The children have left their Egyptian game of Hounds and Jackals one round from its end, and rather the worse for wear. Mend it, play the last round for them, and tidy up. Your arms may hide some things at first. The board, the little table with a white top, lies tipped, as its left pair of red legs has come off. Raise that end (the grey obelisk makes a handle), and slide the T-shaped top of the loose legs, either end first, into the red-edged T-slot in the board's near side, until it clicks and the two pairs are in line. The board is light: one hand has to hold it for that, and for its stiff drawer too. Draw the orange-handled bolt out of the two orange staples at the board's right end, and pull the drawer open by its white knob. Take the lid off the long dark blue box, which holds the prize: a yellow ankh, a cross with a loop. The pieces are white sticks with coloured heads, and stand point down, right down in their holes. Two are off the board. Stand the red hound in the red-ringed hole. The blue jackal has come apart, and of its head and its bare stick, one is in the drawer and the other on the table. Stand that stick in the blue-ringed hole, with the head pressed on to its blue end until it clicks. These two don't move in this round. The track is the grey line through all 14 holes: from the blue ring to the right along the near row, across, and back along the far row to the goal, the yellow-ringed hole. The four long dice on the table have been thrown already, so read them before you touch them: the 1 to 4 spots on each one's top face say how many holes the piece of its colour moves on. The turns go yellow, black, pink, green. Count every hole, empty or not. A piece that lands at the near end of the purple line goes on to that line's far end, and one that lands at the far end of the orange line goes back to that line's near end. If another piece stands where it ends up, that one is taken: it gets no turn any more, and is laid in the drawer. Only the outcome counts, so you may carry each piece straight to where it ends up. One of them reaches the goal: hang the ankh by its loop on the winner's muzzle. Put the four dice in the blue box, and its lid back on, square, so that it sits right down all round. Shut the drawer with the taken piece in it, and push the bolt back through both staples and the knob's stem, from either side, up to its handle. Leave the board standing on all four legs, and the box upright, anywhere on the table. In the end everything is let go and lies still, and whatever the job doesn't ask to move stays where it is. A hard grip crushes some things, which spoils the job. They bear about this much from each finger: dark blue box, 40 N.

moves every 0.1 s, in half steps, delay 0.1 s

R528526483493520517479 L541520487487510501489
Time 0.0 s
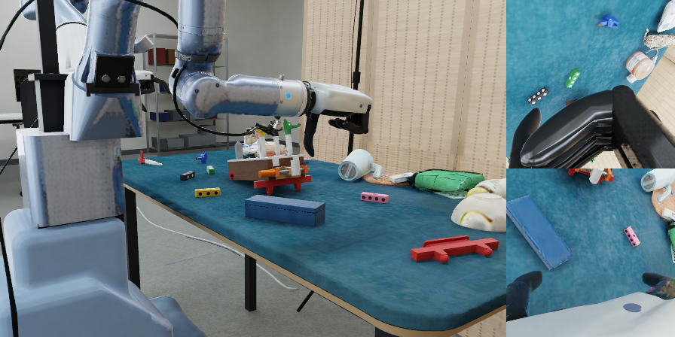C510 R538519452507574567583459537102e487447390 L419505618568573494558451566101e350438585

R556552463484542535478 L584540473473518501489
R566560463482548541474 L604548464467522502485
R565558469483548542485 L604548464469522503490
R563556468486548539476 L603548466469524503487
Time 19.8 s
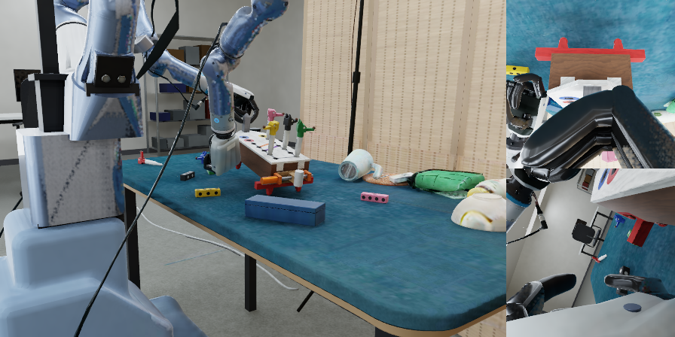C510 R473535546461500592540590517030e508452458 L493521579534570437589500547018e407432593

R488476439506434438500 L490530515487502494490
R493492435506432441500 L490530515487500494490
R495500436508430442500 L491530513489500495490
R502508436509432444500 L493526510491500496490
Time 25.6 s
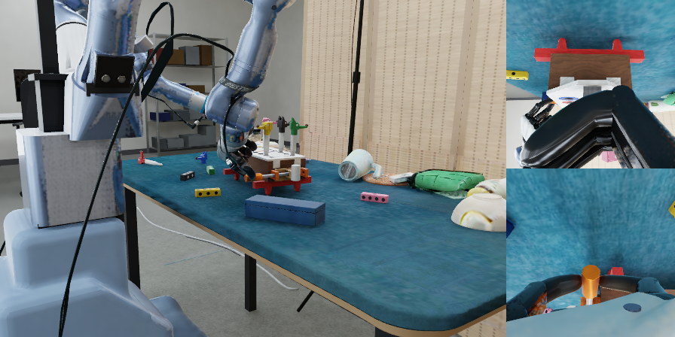C510 R497548507540590519455501589016e509458430 L490531585539557428588500547018e397447595

R438502470
R439502468
R439502468
R455522477
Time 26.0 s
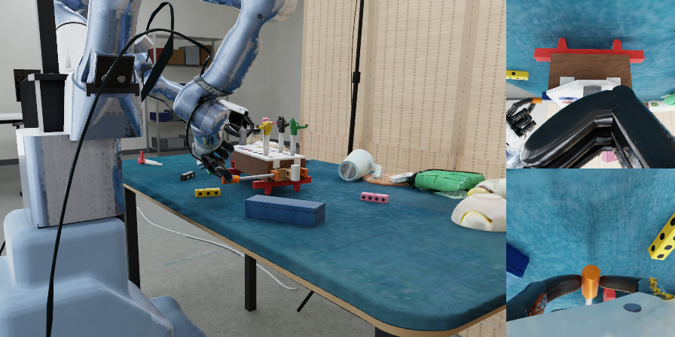C510 R484548501540590519455501589016e506463425 L490531585539557428588500547018e397447595

R472540484
R492552490
R499556494
R504542498
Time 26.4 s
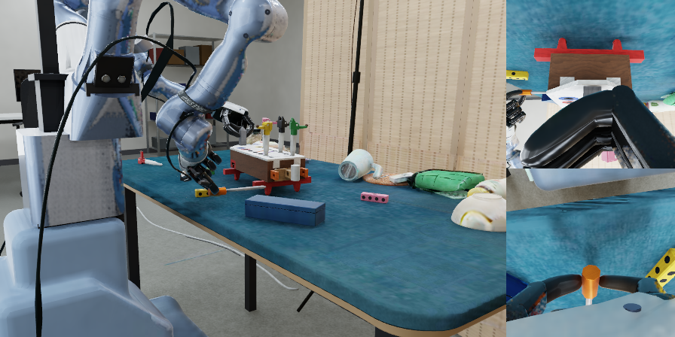C510 R478555499538590519456500590016e502470423 L490531585539557428588500547018e397447595

R504526498
R506510499501502498521
R507504497501502498521
R507502497500500500517
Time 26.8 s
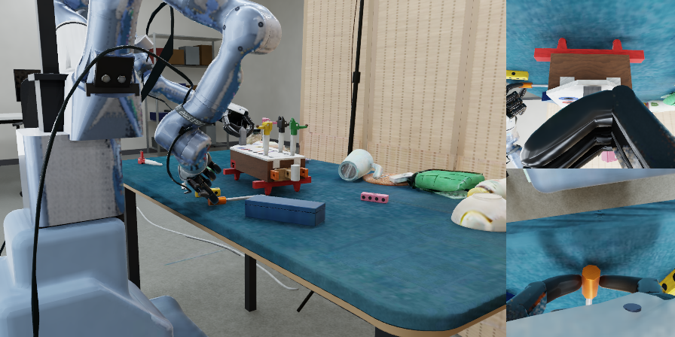C510 R478560499539590519456500590021e500474424 L490531585539557428588500547018e397447595

R507504497498500499505
R507502497
R507502497
R504502498
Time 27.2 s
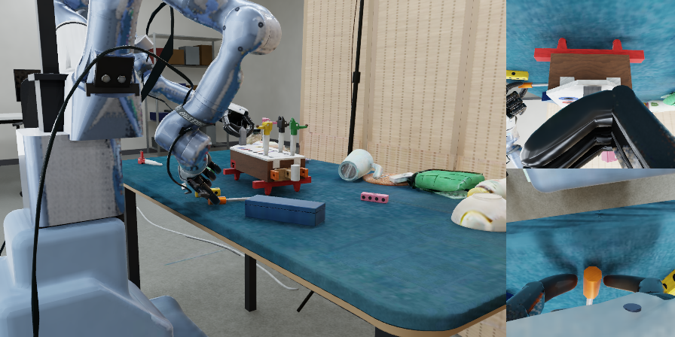C510 R478560499539590519456500590027e500474424 L490531585539557428588500547018e397447595

R504502498
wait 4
R503464499
R504428501501502503500
R528418509506514523506
R554426513509526540506
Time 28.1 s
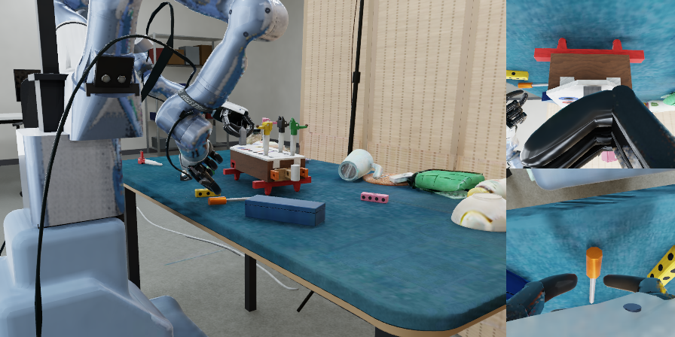C510 R479552498535592518458498591028e503468422 L490531585539557428588500547018e397447595

R578430517511532544509
R582430517512534549507
R585436517512536547509
R584440519510538546507
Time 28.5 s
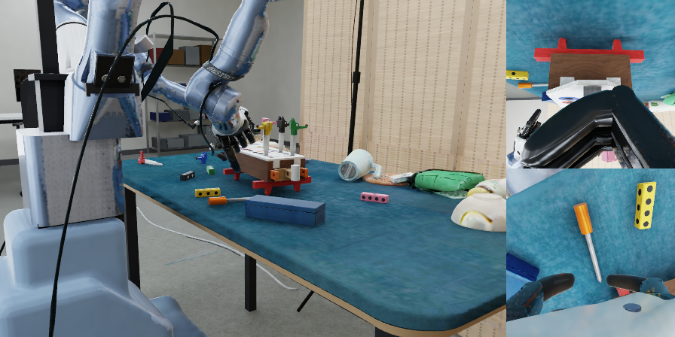C510 R493539501504598520485481597034e508454422 L490531585539557428588500547018e397447595

R574456516511542544506
R569470516510544538505
R557490512509550537500
R551498513508554534500
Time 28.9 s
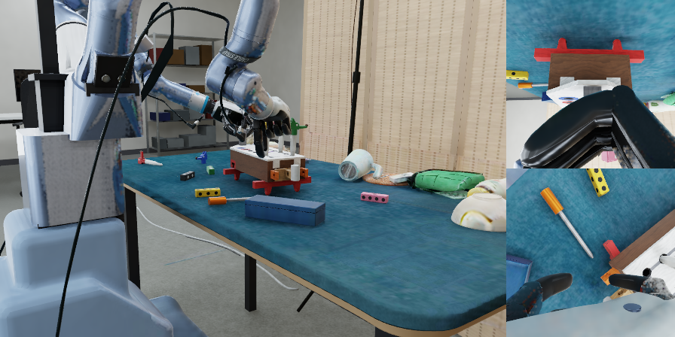C510 R508531504481594530523475594038e509447421 L490531585539557428588500547018e397447595

R541506514509556537500
R542506517509556537500
R544506518509556537500
R543504519509556537500
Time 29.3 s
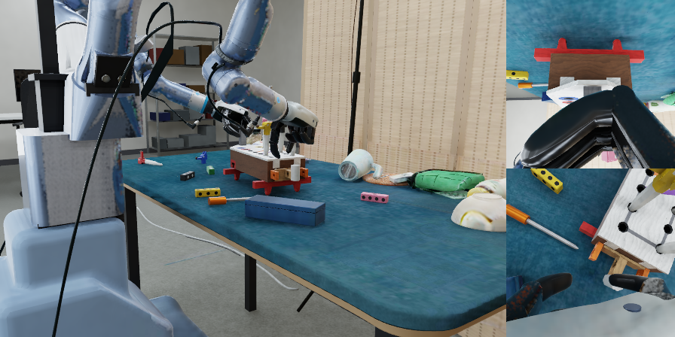C510 R519533506473586543564483575038e508451421 L490531585539557428588500547018e397447595

R538508519508552534500
R535510519507548532500
R518524524505530518500
R504534527503514507500
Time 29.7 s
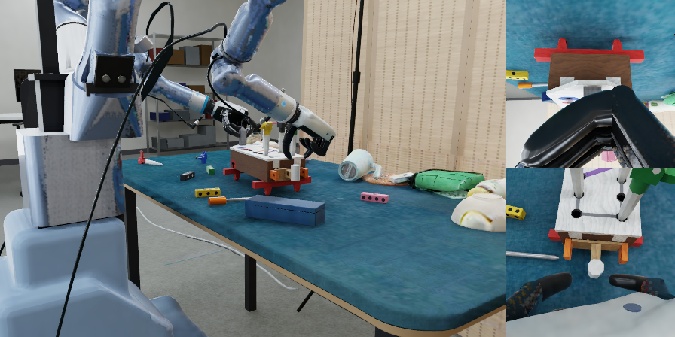C510 R527535508473578557588497547038e509455427 L490531585539557428588500547018e397447595

R490538522
R492530516
R493524514
R494522513
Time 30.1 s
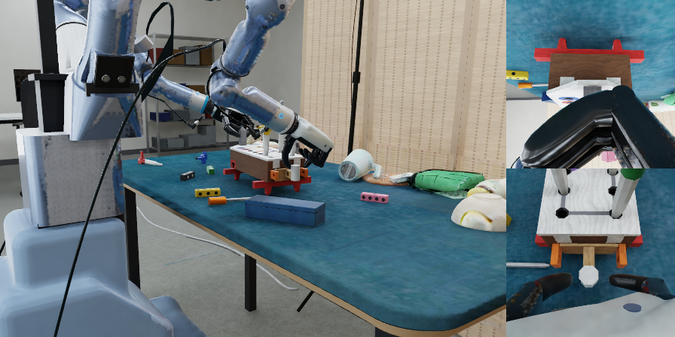C510 R526542512473577558590499543038e508462431 L490531585539557428588500547018e397447595

R494514508
R495506504
R496502502500498500460
R496500502500498500460
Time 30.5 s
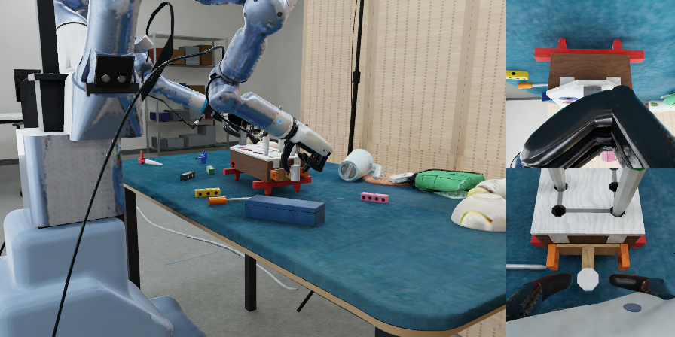C510 R526544513473577558590499543028e507464433 L490531585539557428588500547018e397447595

R499500502500500500486
R499500502500500500485
R499500502500500500485
R499500502500500500485
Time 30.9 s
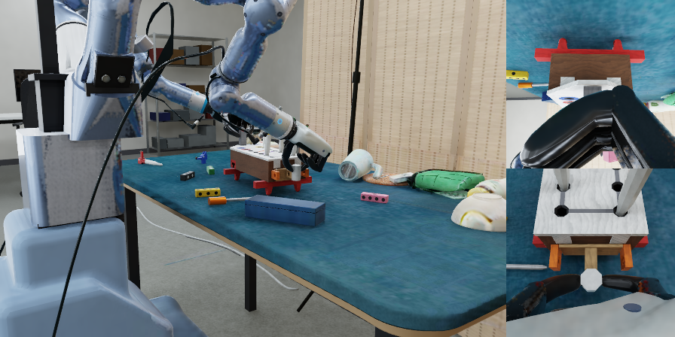C510 R526544513473577558590499543020e507464433 L490531585538557427588500547018e397447595

hold
hold
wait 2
R506500487
R511500473
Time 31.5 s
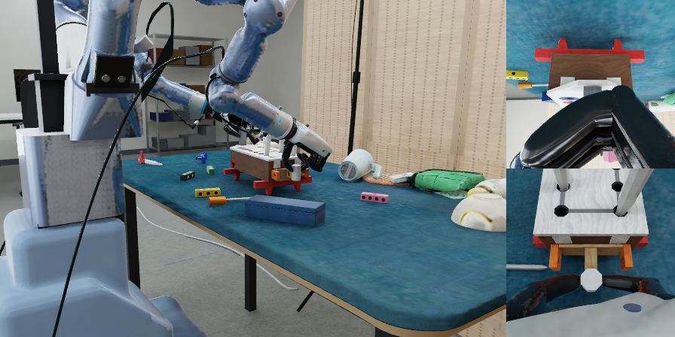C510 R526544513473577558590499543020e507463432 L490531585538557427588500547018e397447595

R522500454
R529500443
R533500438
R533502438
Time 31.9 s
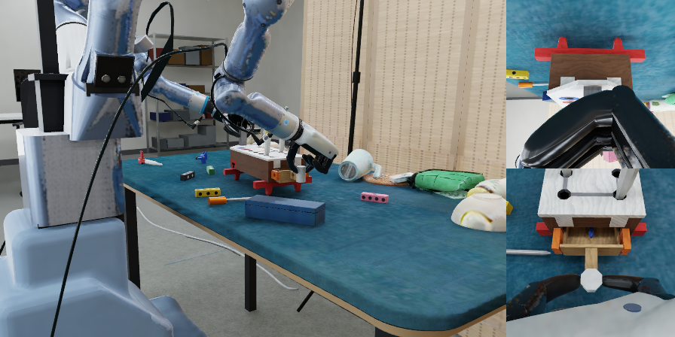C510 R528544506472576559590499544020e507461426 L490531584538557427589500546018e398447595

R534502436
R534502436
R535500434
R535500434
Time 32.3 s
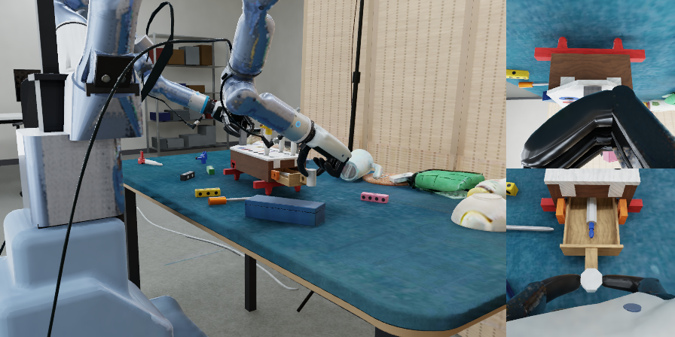C510 R533544496472576559590500544020e506457418 L490531584538557427589500546018e398447595

R535502434
R535502434
R526502455497502498528
R517500475497502498528
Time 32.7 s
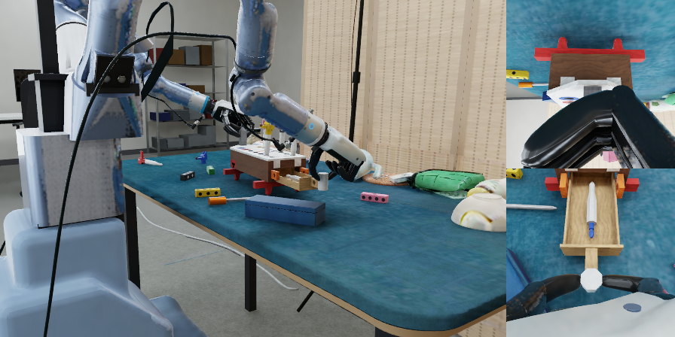C510 R538544486472576559590500544020e504453412 L490531584538557427589500547018e397447595

R508500488498502499519
R503500492500500500506
R502500494
R502502494
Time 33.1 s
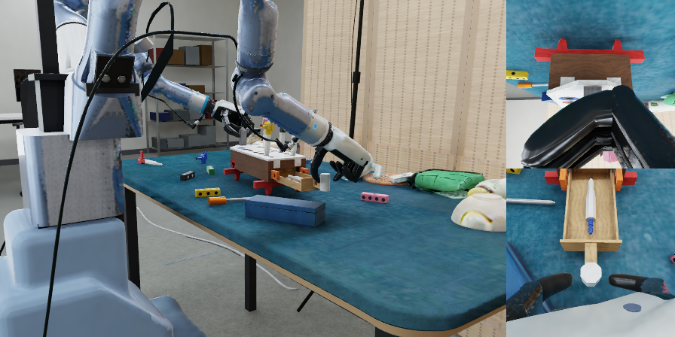C510 R540544484472576559590499543037e503452411 L490531585539557428588500547018e397447595

hold
hold
hold
hold
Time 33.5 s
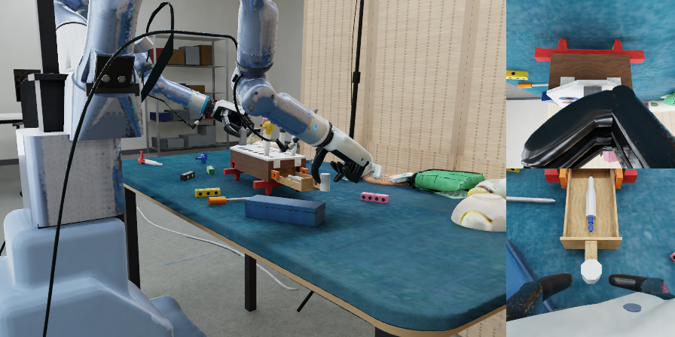C510 R540544483473576559590499543037e503452410 L490531585539557428588500547018e397447595

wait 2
L499500497500502500525
L499500497500502500525
L498500499499500502518
L499500502499500502505
hold
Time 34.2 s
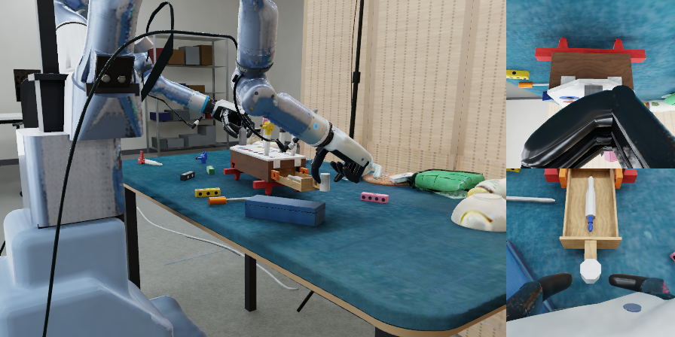C510 R540544483473576559590499543037e503452410 L490531585538557427589500547032e397447595

hold
hold
R507468486 L489480524
R514438473 L476458546501502498500
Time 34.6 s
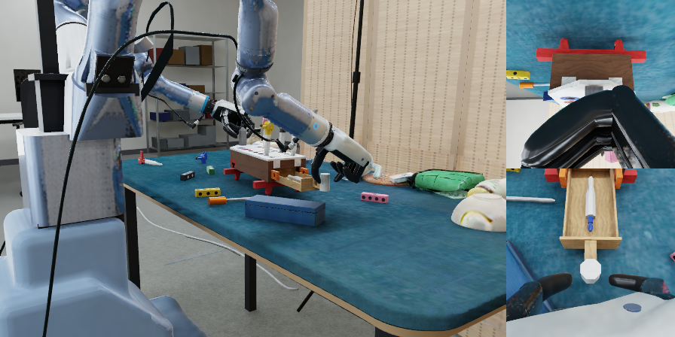C510 R540543483472576559590499543037e504451411 L490530585538557427589501546032e397446595

R497446515488500492496 L485448536521518495500
R471470565479500488500 L501452503534536492500
R443484609481500492492 L516446477540546488500
R441494612477502491494 L518446474545550487500
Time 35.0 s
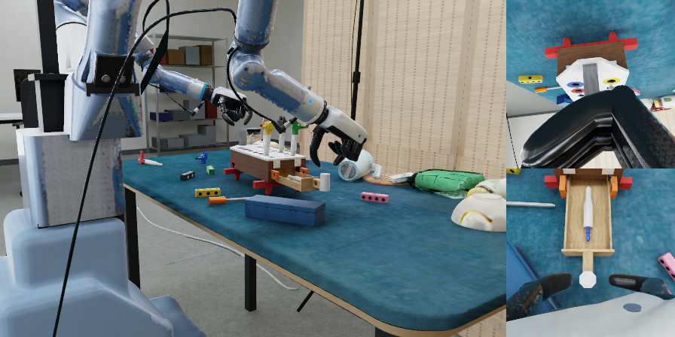C510 R538535488478584549590498543037e507446418 L488520589529566430595491531032e395438596

R442512603477502491500 L519446469545552487500
R446528589477500491500 L519446469545550487500
R470540547485500497500 L519454469545550487505
R487538523 L518460466545552487505
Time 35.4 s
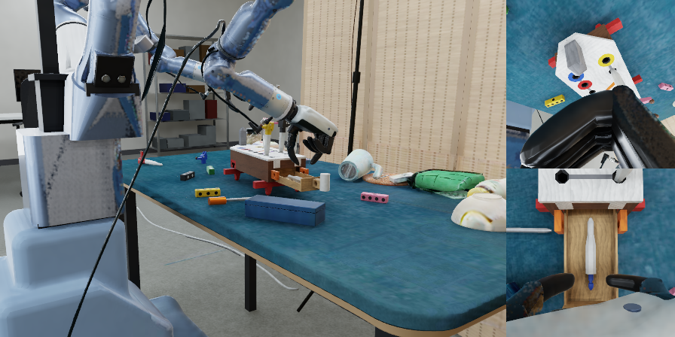C510 R529539505484593534590500543033e510454441 L492510583514584447597478491032e400430594

R500524500 L515474464544552489500
R496510499 L515482464543552490500
L511500462543554493500
L511510459543554493500
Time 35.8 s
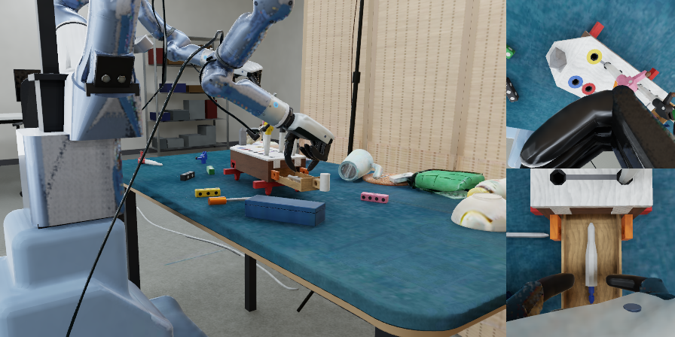C510 R528542506484593534591500543033e509457445 L496504577506596472585481450033e408426591

L508520457542554495500
L509524458541554494500
L509526458541554494500
L507526458542552495500
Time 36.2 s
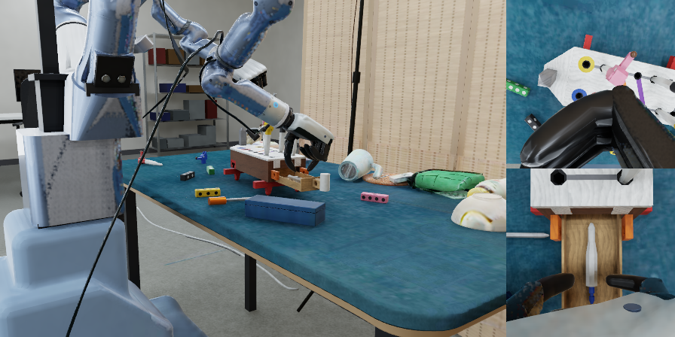C510 R528543506484593534590500543033e509457445 L498508569506600501559497419033e417425587

L511524469532540495500
L515524481524530497500
L518524498513516499500
L519520504504506501500
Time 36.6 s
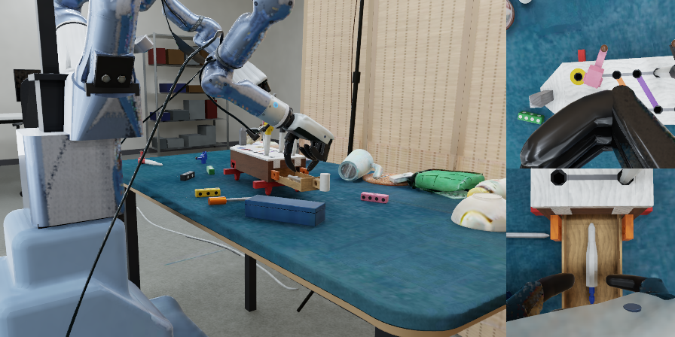C510 R528543506484593534590500543033e509457445 L501513564512597519537514408033e425426582

L511514505
L501506498
hold
hold
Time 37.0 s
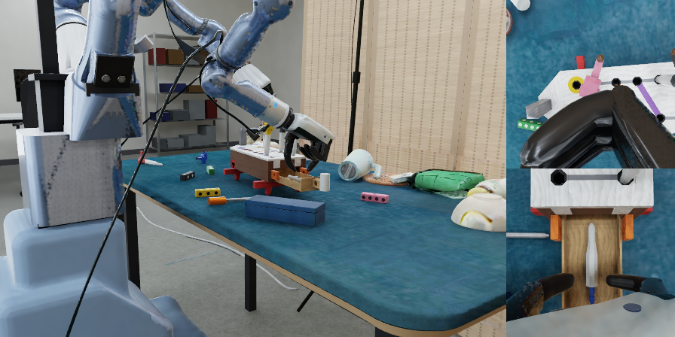C510 R528543506484593534590500543033e509457445 L503515565512597521535515408033e428430580

hold
L508508503
L516516508
L519520508500498500500
L517520507
L511512505
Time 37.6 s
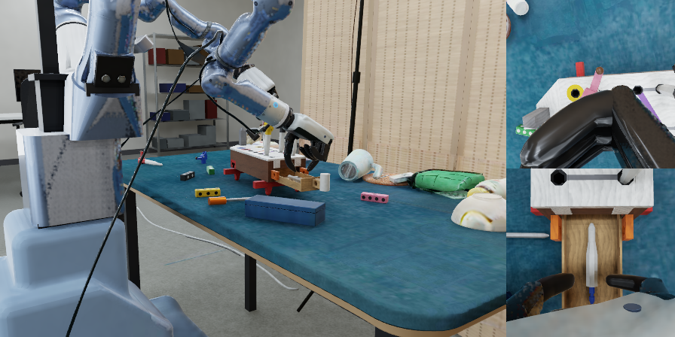C510 R528543506484593534590500543033e509457445 L507517566512597521536515408033e430435579

L502506501
L497504501499500502463
L497502501500498500463
L497502501500500500485
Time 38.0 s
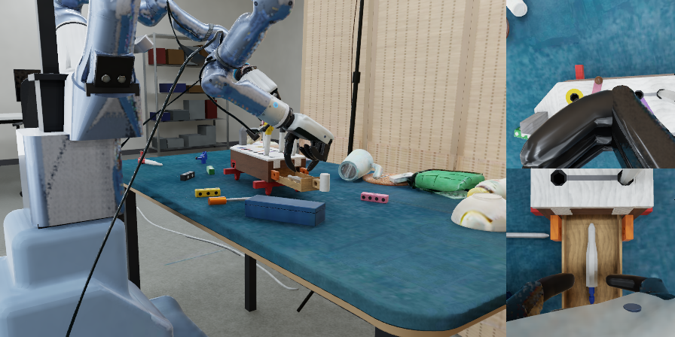C510 R528543506484593534590500543033e509457445 L508518566512597521536515408019e431437578

L499502502499500502485
L499502502500500500485
hold
hold
